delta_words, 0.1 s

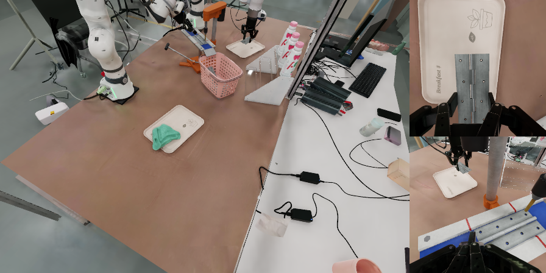R -35 640 1348, 70 71 10, 14 0 -99, 0. L 376 743 1485, 0 100 0, 71 0 -70, 56. Camera 858, 4 81 58, 100 -5 0

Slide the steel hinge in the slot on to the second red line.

R right 17 down 1 near 29 cw 3 L right 0 tipaway 0 close 40
